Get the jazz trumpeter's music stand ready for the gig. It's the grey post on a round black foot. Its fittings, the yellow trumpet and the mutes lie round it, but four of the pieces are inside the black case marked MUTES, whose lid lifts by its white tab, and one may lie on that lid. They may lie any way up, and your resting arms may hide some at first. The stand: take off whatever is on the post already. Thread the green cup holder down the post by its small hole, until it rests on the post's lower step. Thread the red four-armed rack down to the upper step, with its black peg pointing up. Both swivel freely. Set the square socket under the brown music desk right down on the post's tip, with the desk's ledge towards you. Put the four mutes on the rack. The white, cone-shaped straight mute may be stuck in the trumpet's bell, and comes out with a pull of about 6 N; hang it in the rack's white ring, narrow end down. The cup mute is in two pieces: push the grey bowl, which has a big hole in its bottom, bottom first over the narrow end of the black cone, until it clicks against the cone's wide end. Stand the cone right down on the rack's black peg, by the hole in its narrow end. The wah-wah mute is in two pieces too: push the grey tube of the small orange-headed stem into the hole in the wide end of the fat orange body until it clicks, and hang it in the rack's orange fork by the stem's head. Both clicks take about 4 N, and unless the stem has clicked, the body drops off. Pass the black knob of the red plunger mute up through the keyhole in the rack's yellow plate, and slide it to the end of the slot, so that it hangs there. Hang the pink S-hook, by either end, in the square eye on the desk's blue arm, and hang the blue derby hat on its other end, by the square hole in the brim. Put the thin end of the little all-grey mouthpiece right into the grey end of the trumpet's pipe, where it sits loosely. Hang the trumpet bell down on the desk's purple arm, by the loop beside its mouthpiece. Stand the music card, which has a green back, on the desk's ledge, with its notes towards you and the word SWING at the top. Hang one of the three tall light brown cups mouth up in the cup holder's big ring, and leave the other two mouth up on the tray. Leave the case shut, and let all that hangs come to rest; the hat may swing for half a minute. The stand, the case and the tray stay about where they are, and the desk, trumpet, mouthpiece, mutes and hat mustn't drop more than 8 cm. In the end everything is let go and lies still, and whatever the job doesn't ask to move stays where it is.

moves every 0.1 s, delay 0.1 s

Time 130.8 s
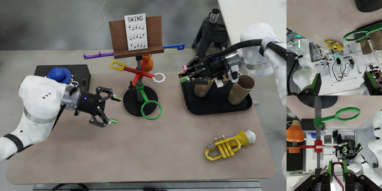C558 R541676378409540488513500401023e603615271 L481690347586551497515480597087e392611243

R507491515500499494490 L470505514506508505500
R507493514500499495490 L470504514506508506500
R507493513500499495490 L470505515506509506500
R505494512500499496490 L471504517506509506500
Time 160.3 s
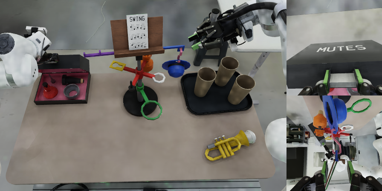C558 R550652400414550488513499401044e605624289 L394695422499583555600501501051e399615273

L500493534496499499490
L500495535497499499490
L500498535497500500490
L500500534497500500490
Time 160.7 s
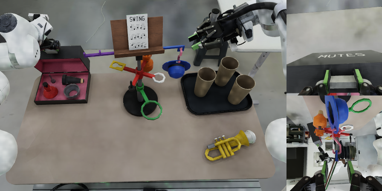C558 R550652400414550488513499401044e605624289 L394691436499586551600500501051e401621286

L500503534496500500490
L501506534496500499490
L501509534496500499490
L501511532496500499490
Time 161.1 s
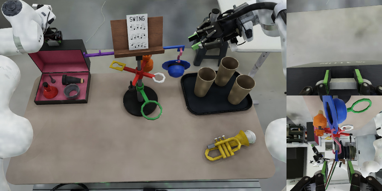C558 R550652400414550488513499401044e605624289 L394692450499588548600500501051e402630299

L501509518497500500490
L501509514497500500490
L501510513497500499490
L501511517497500499490
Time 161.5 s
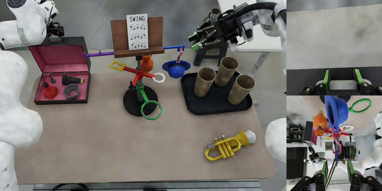C558 R550652400414550488513499401044e605624289 L394694459499589545600501501051e402641309

L501510512
L501509506
L501508504497500500490
L501509506
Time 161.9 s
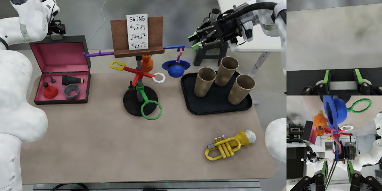C558 R550652400414550488513499401044e605624289 L394696464499590544600501501051e401649316

L501509506
L502509505
L502509504497500499490
L502509504497500499490e494533514
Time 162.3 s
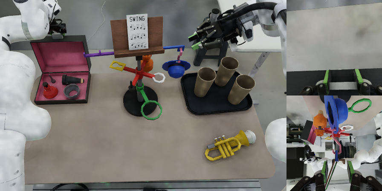C558 R550652400414550488513499401044e605624289 L394698467499590543600501500051e399658320

L501507502e496523509
L501506499
L501504496498499499527e501495498
L500504496498499499527
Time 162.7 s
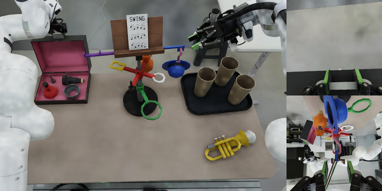C558 R550652400414550488513499401044e605624289 L394698468499591542600501500051e398666324

L500504497498499499527
L498500500500499500520
L498498500500499500511e501495498
Le502492497
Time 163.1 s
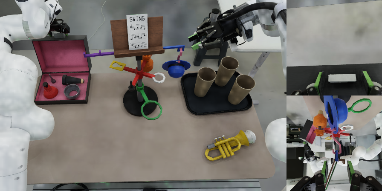C558 R550652400414550488513499401044e605624289 L395699468499591541600500501078e398666324

Le502493498
Le503493498
Le503492497
Le504492497
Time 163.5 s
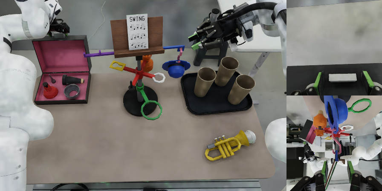C558 R550652400414550488513499401044e605624289 L394699467499591541600500501079e398666324

Le503491497
Le503491497
Le504491497
Le504490497
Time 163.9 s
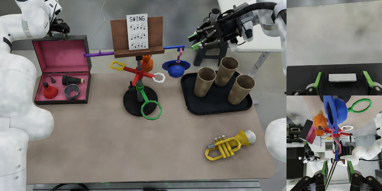C558 R550652400414550488513499401044e605624289 L394699467499591541600500501079e398667324

Le504490497
Le504490497
Le504490497
Le504490497
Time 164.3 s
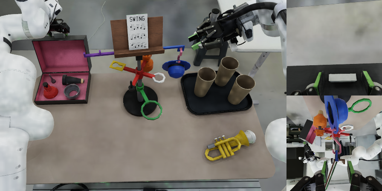C558 R550652400414550488513499401044e605624289 L394699467499591541600500501079e398667324

Le504490497
Le504490497
Le504490497
Le504490497
Le504490497
Le504490497
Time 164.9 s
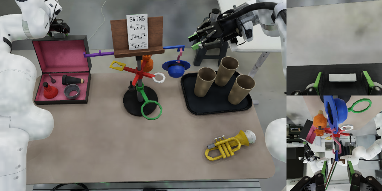C558 R550652400414550488513499401044e605624289 L394699467499591541600500501079e398667324

Le504490497
Le504490497
Le504490497
Le504490497
Le504490497
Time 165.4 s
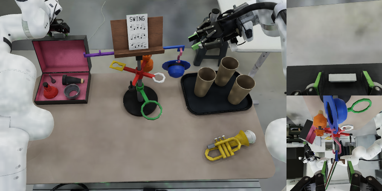C558 R550652400414550488513499401044e605624289 L394699467499591541600500501079e398667324

Le504490497
Le504490497
Le504490497
Le504490497
Le504490497
Le504490497
Le504490497
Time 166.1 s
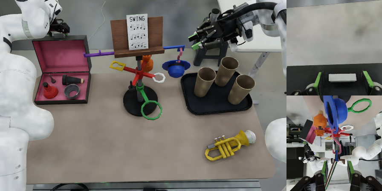C558 R550652400414550488513499401044e605624288 L394699467499591541600500501079e398666324

Le504490497
Le504490497
Le504490497
Le504490497
Le504490497
Le504490497
Le504490497
Le504490497
Le504490497
Le504490497
Le504490497
Le504490497
R506493491503498495540 L500491496e502476491
R511486482505495491540 L500482491e503466487
R510481473507493487540 L498474482499498499500e503457482
R506485473508492486530 L496474477497496498500
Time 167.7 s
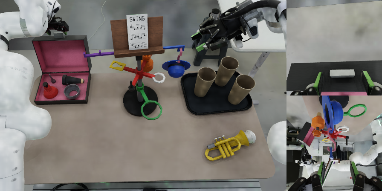C558 R553648395419558487518503402061e604622286 L394694465499591541600500502079e398661322

R501495485505495491521 L497487486498497499500
R497496486505495491511 L495498484495493498500
R496497482508492489500 L492506477492487496500
R489493475510491485500 L488502469490485495480
